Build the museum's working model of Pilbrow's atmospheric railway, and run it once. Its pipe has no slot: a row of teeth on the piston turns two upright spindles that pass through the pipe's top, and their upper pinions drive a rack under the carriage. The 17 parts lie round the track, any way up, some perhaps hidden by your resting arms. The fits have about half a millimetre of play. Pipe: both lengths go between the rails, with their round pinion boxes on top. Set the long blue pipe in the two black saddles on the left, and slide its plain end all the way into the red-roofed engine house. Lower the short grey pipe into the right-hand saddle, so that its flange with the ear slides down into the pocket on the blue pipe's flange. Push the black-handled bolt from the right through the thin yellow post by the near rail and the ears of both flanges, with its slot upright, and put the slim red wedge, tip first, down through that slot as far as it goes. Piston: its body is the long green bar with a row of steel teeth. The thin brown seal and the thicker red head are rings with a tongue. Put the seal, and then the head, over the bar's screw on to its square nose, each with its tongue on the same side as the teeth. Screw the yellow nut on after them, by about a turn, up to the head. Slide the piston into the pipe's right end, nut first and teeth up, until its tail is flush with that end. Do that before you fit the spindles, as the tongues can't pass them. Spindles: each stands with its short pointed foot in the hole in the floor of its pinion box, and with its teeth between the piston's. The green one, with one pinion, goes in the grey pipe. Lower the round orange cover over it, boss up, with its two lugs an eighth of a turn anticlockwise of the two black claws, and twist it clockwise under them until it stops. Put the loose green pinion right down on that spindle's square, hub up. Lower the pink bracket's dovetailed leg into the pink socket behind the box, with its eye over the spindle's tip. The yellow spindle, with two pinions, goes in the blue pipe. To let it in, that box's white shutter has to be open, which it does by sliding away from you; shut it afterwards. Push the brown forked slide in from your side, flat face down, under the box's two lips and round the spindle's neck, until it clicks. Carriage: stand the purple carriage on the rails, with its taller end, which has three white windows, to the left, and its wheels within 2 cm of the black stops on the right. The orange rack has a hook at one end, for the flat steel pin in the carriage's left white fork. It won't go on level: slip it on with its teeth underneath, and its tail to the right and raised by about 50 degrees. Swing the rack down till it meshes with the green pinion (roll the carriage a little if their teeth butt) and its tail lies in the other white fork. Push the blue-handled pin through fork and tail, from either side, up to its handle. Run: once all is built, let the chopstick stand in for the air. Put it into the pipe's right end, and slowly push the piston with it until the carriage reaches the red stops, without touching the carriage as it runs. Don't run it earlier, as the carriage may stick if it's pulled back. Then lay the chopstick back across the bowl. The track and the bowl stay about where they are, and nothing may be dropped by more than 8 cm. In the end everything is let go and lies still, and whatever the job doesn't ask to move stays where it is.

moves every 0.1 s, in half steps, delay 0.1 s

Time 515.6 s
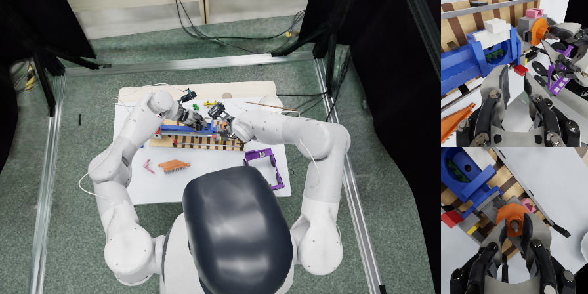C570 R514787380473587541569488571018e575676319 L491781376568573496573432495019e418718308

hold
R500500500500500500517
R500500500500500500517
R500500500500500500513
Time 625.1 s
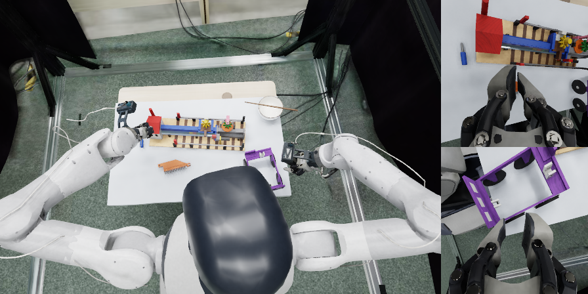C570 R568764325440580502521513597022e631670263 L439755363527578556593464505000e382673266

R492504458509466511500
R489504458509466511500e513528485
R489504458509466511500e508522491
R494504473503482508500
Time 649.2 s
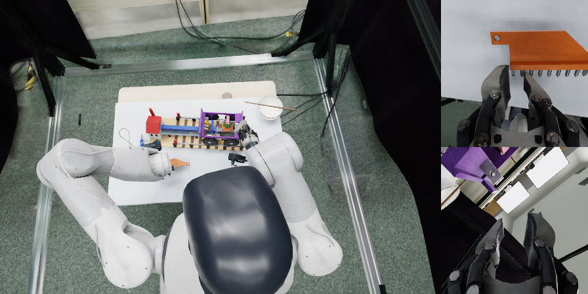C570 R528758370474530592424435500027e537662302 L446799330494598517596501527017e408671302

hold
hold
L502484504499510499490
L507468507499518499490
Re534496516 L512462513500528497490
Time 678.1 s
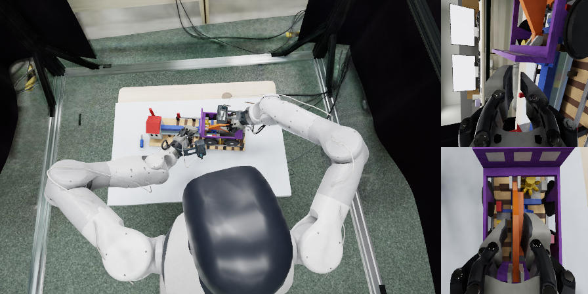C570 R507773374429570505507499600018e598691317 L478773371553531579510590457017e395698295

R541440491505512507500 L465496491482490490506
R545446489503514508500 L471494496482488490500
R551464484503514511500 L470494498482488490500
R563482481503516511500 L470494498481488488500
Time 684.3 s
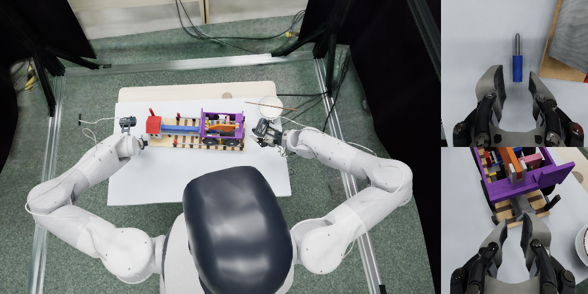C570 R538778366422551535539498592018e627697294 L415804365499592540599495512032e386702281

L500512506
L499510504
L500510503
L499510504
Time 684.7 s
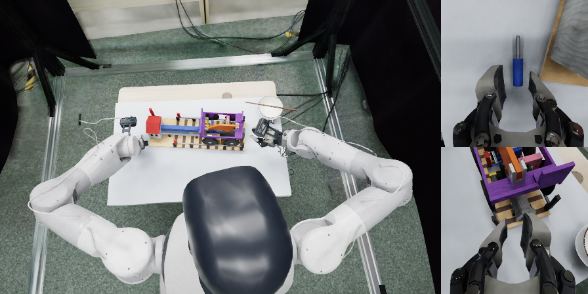C570 R538778366422551535539498592018e627697294 L415806366499592540599496512032e386703282

L500506503
hold
hold
hold
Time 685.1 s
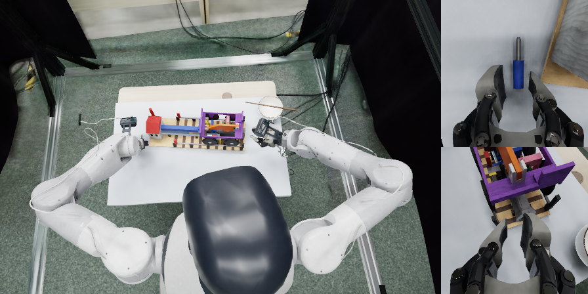C570 R538778366422551535539498592018e627697294 L415807366499592540599496512032e387704283

L501500501500502500468
L501500501500502500468
L500500500499500501481
L499500501500500500487
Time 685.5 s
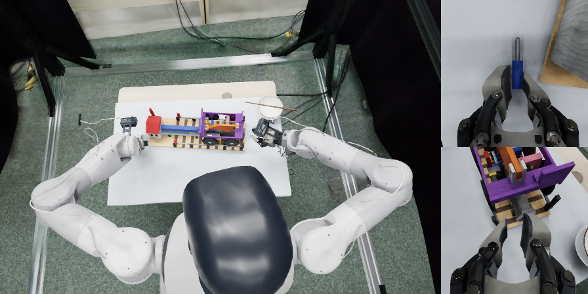C570 R538778366422551535539498592018e627697294 L415807366500592540599495512014e387704283

L499500501500500500487
L497500500500500500487
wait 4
L500474500
L500448500
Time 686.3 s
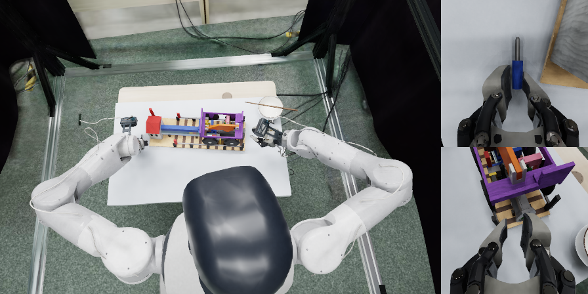C570 R538778366422551535539498592018e627697294 L415806366500592539599496512014e386703282

L502412507503502497490
L505390507505502494490
L503378508507502493490
L503376508505504494490
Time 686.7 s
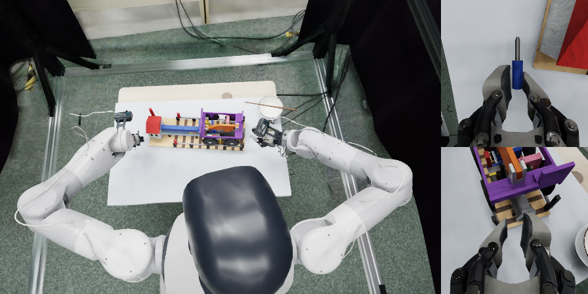C570 R538778366422551535539498592018e627697294 L415790365502592539599493511014e383697277

L517378507505504494490
L533380508507504493490
L565402502507504493490e497494492
L588422500507502493490e502500507
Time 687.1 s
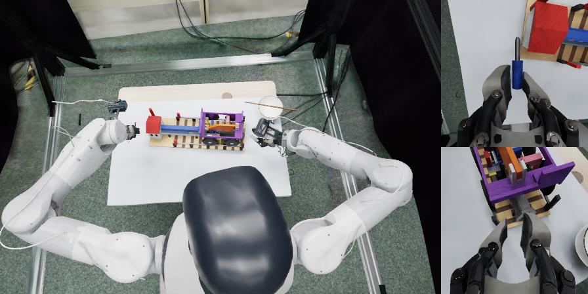C570 R538778366422551535539498592018e627697294 L419767365507591541599488509014e381691271

L595458493504504493490
L583482494502506494490
L578490494502504494490
L551494497
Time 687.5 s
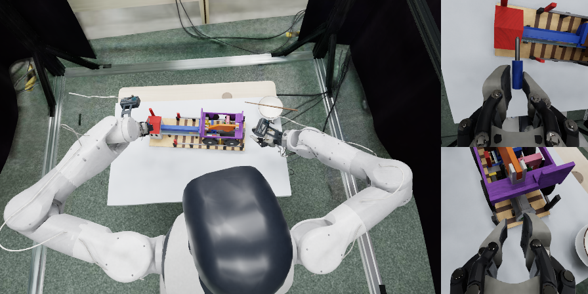C570 R538778366422551535539498592018e627697294 L436759364512590543598483507014e382691274

L552498495501504499490
L563498495501502496490
L580498491501504496490
L552498495
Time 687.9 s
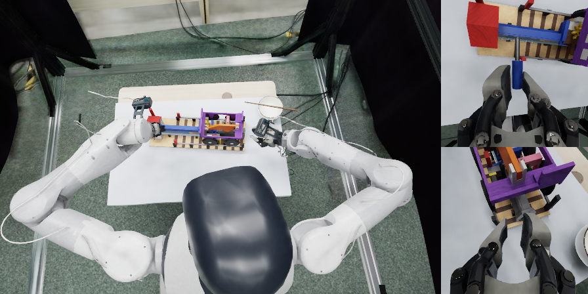C570 R538778366422551535539498592018e627697294 L447759363515589543598481506014e384692279

L553500494501504496490
L563500495
L577500491501504496490
L553498494
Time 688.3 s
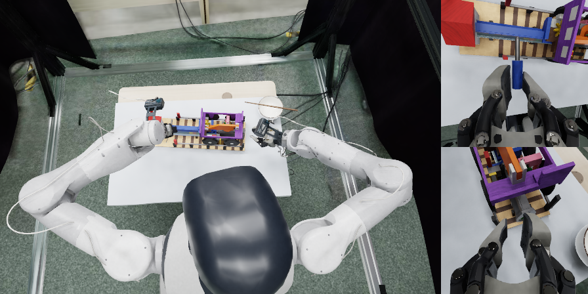C570 R538778366422551535539498592018e627697294 L459759362517588544598479505014e388694285

L551498494501502496490
L563498495502502494490
L580500491502504494490
L552500493
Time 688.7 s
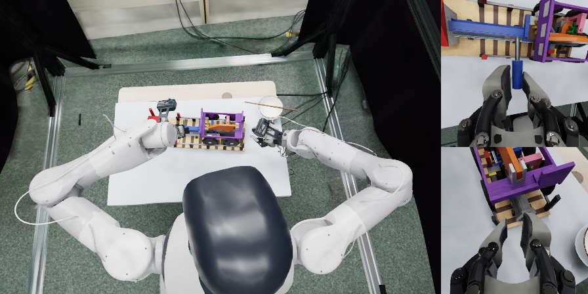C570 R538778366422551535539498592018e627697294 L469759362520587545597476504014e391696290

L555498492
L563498495503502497490
L569496497506504500490e544460541
L545498497
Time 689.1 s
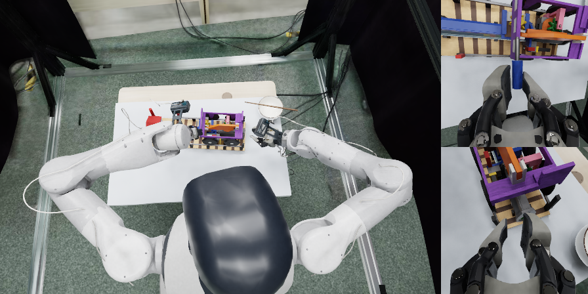C570 R538778366422551535539498592018e627697294 L482759360523586545596473502014e397693297

L545496500503504500490
L561498498503502497490
L573498493501504496490
L548496497
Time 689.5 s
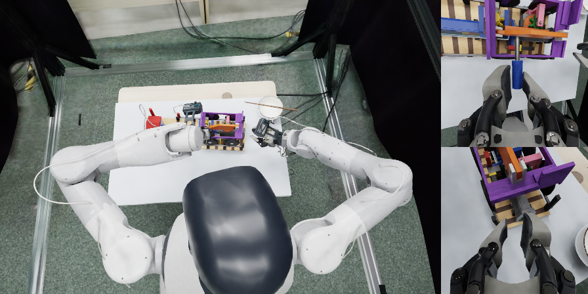C570 R538778366422551535539498592018e627697294 L496759359526585545595470501014e406689305

L547498499503502497490e537486522
L561498498e547488528
L573500493503502497490
L549498498
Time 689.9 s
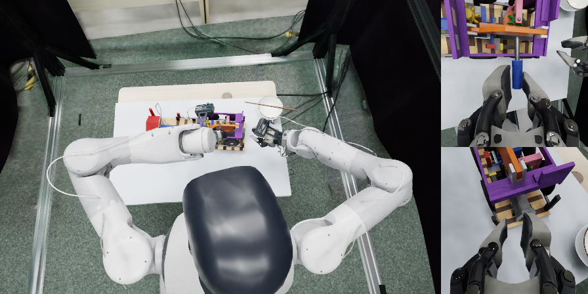C570 R538778366422551535539498592018e627697294 L507759358528584546595468500014e414688310

L549508496503502497490
L559516496503502497490e551496521
L569520489501504496490e559494523
L541510499
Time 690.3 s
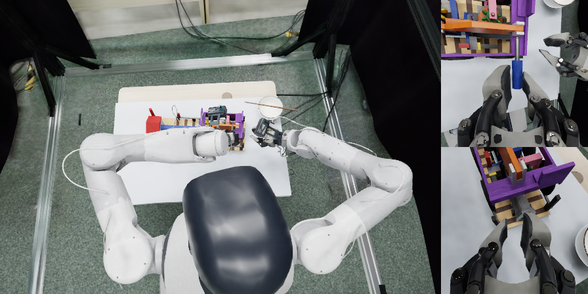C570 R538778366422551535539498592018e627697294 L519761357532583546594465498014e423689314

L516524500
L504536501500500497490
L501542499e513488503
L501534499e519474503
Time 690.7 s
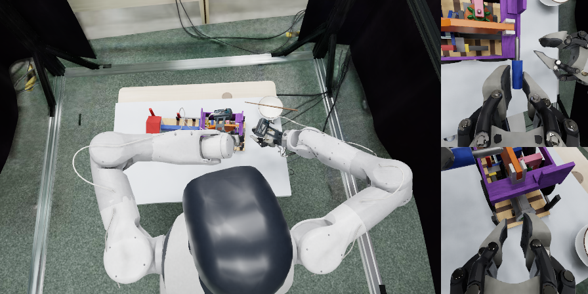C570 R538778366422551535539498592018e627697294 L523767356534582546593463497014e427691316

L496520504
L497516503
L500514503
L501516499e514478502
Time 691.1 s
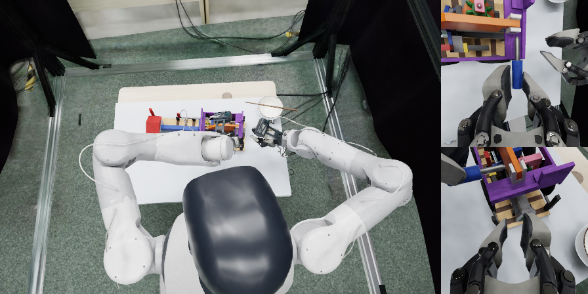C570 R538778366422551535539498592018e627697294 L523771357533582546593464497014e430688316

L501514499e517472502
L496510504
L497512503
L501506501
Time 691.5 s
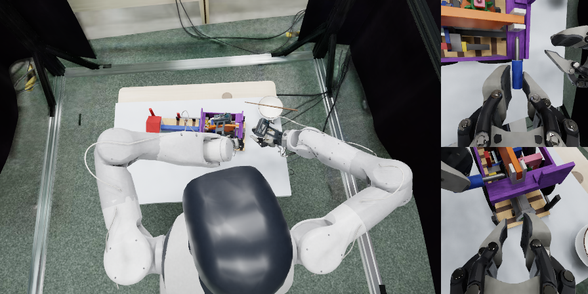C570 R538778366422551535539498592018e627697294 L523774356533582546593464497014e432686316

Le506492500
Le506490500
hold
hold
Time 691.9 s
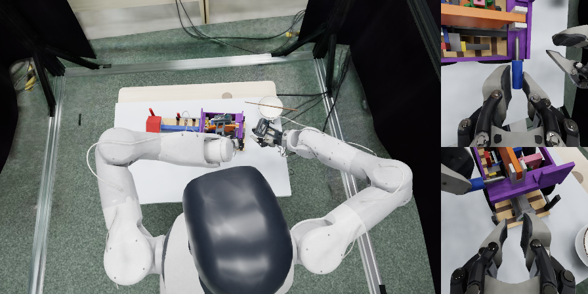C570 R538778366422551535539498592018e627697294 L523775356533582546593464497014e433685317

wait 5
L499500501
L499498504
L498498506
L499498507499500501490e510480498
L498498509e513478498
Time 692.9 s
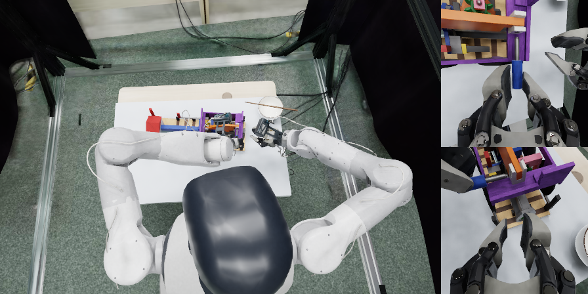C570 R538778366422551535539498592018e627697294 L523775357533582546593464498014e433684317

L498498514
L499500513
L501500511
L501500511
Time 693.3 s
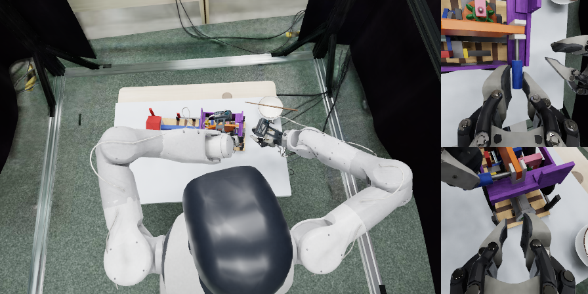C570 R538778366422551535539498592018e627697294 L523774359533583546593464498014e435682317

L501500511
L500500500
L500500500
hold
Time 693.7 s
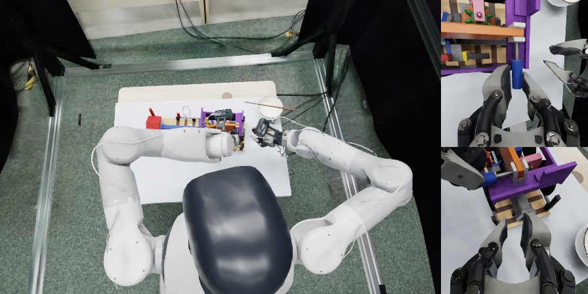C570 R538778366422551535539498592018e627697294 L524774360533582546593464497014e436682317

hold
hold
hold
R496490523499488504538
R490480545499474507538 L500502497
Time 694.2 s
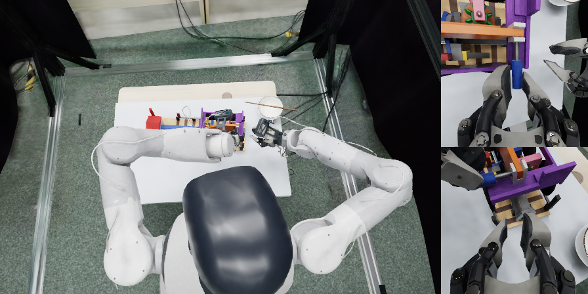C570 R538778366420551533538499593024e626697296 L524774360533583546593464498014e436682317

R492476563502472507526 L498502496
R495482557502476504507 L498502496
R498490541500484503500
R496492534502488504500 Le506486500
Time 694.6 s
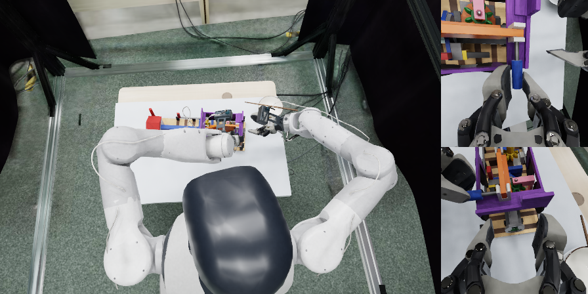C570 R536773376413546517520501598055e617698305 L524774360533582546593464497014e436682317

R496494529502488504500 Le507484498
R494494524500488503500
R494494522500490503500e463502526
R495496517501494501500e467498522
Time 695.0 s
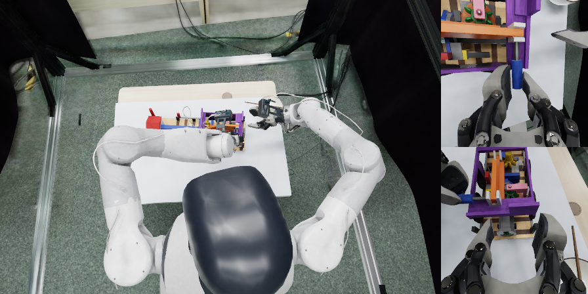C570 R535771381410543510511501599055e611700311 L523775360533583546593464498014e437680317

R498504511500494497500
R494502510
R488502511499496501500
R486502509500494503500
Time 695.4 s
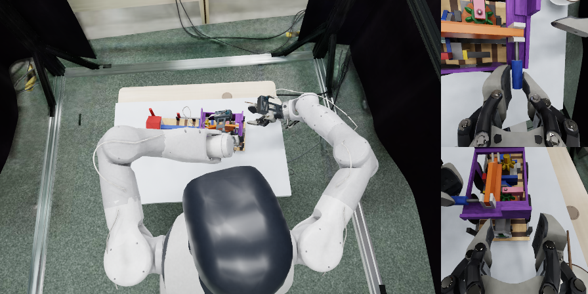C570 R534771383410543506507501600055e606701314 L523775360533583546593464498014e437680317

R492504506
R496502502e489494506
Re492490503
hold
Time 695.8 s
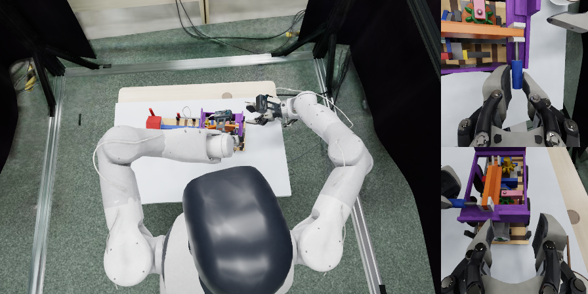C570 R533771384409542504505501600055e604702316 L523775360533583546593464498014e437680317

hold
hold
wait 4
R494502500
R489502501
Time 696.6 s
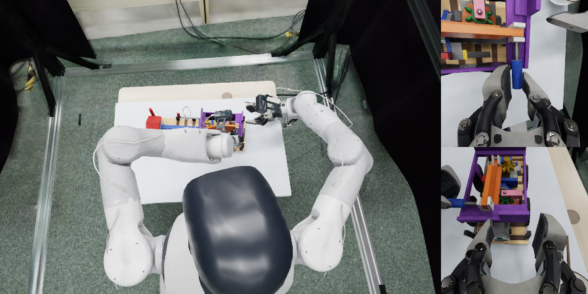C570 R532771384409542505505501600055e603701316 L523775360533583546593464498014e437680317

R487506499
R486510498
R486510498
R486508498e482490508
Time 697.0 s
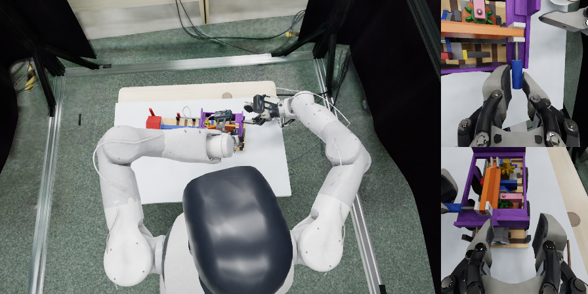C570 R530772384409542505505500600055e601702317 L523775360533583546593464497014e437680317

R489508501e482488508
R493510499
R499504501
R500504500
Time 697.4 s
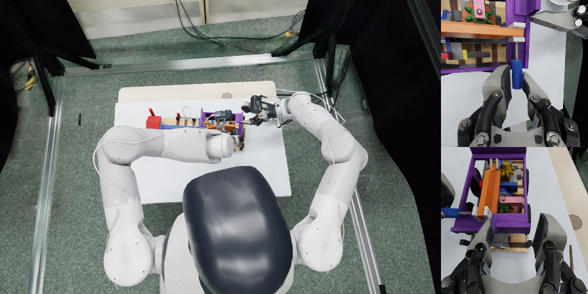C570 R527773385409542504505500600055e599701318 L523775360533583546593464497014e437680317

R501504499
R501504499
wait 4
R501502499499502499460
R501500499500502500460
R500498500500500500460
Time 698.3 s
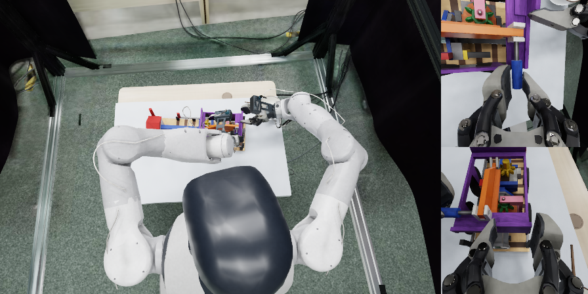C570 R527774384410543505506501600046e599701318 L523775360533582546593464498014e437680317

R500498500500500500460
R500498500500500500460
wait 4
L499500501
L499502504
L499502507
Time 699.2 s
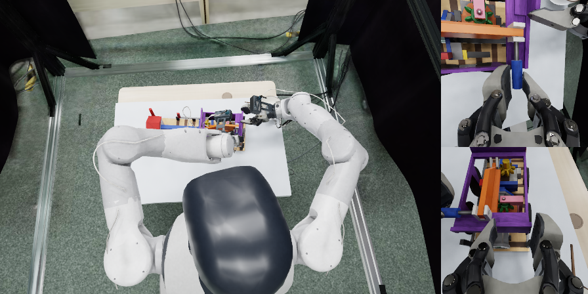C570 R527774384410543505506501600046e599700318 L523775360533583546593464497014e437680317

L498502511
L498500514
L497500519
L497498521
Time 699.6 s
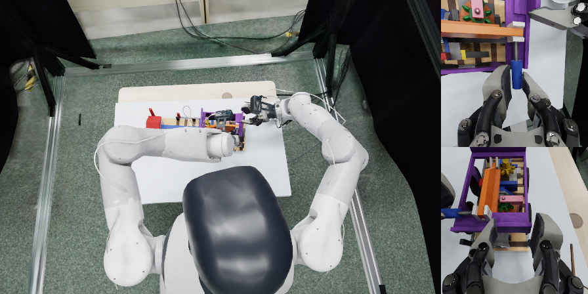C570 R528774384410543505506501600046e599700318 L524775360533583544593464497014e437680317

L500500500500500500490
L500500500
hold
hold
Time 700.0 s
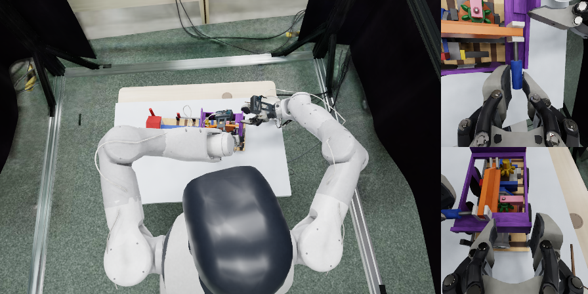C570 R528773384410543505506501600046e599700318 L524775360533583544593464497013e437680317

hold
L499498504500500494490
L498498506499500492490
L498496506499500489490
L496496507499500489490
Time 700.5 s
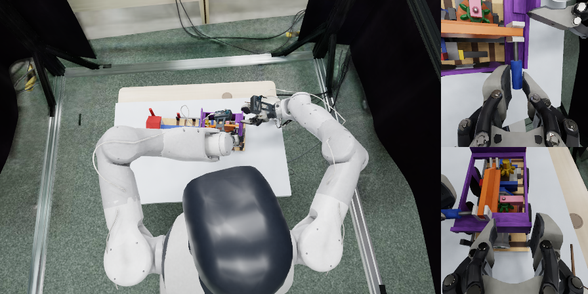C570 R527773384410543505506501600046e599700318 L524775360537582543592461497013e435681316

R501500499 L496496510501498487490
L495494512502498489490
Re490492505 L494496510502498494490
Re489492503 L494496510
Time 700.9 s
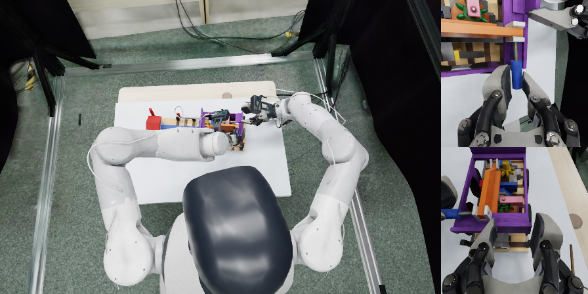C570 R527773384409542505506501600046e599700318 L524775360543580542589454497013e432682316

R501504499 L496498510
R501504499 L496498510
R501504499 L494498510
R501504499 L494498510
R501504499 L496498510
R501504499 L496498510
R501504499 L495498509
L494498510
L495498512
L496498510
L496496510
L494496510
L495498512
L494498513
L494500516
L493500517
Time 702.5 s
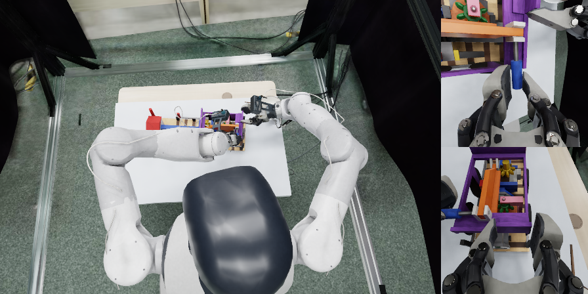C570 R527773384410543505506501600046e598699318 L524775360544580542588453497013e431682316

L493498517
L493498517
L493498517
L493498517
L493498517
L493498517
L493498517
L493496517
L491496516503498497490
L491496519502498491490
